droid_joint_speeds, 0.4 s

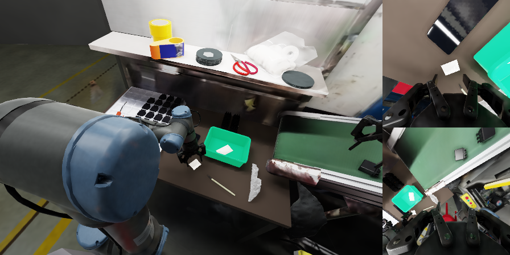R joints -80 -74 -94 -103 90 49, 378 -370 404, 0 0 -100, -65 -76 0, 60. L joints -87 -97 -131 -50 76 -36, 392 119 41, -10 -26 -96, 63 -76 14, 69. Camera -6 20 778, 63 19 -75, 33 -94 3

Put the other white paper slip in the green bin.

[0.00, 0.00, 0.00, 0.00, 0.00, 0.00, 0.32, -0.14, 0.02, -0.01, 0.10, 0.24, 0.96, 0.22]
